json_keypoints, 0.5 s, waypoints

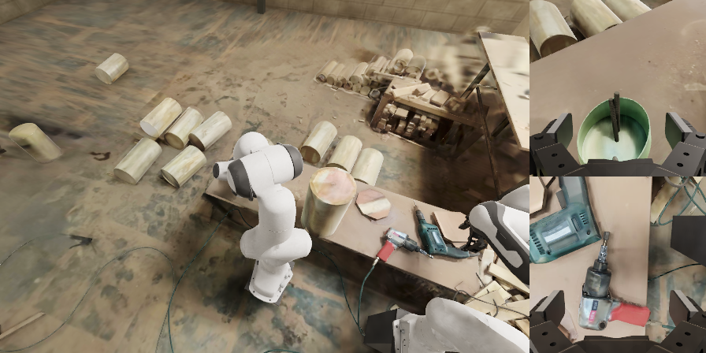R 325 -320 299, -2 1 -100, -100 -1 2, 85. L 399 546 132, 63 -44 -64, -58 -82 0, 76. Camera -280 228 1181, 52 24 -82, 41 -91 -1
{"right": {"points": [327.5, -321.0, 419.1, 377.5, -319.2, 298.0, 272.6, -320.1, 300.2]}, "left": {"points": [324.2, 599.1, 209.3, 371.7, 507.2, 132.0, 427.0, 585.2, 132.3]}}

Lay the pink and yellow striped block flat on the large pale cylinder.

{"left": {"points": [325.6, 607.6, 222.5, 363.6, 514.9, 138.3, 425.2, 599.4, 138.0]}}
